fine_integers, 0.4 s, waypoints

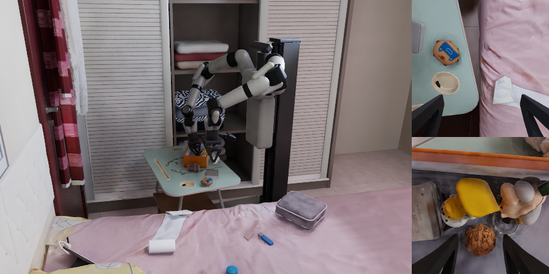R 280 -177 26, -23 11 -97, 39 92 1, 45. L 356 238 183, 1 0 -100, 14 99 0, 79. Camera 927 1695 851, -33 -88 -34, -94 35 0
28036,-17661,2644,-5707,-28337,-908,4533,35633,23772,18313,2276,31264,4,7886

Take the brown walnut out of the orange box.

28242,-17683,1880,-5748,-28591,-661,49,35679,23759,18337,2269,31269,10,7988
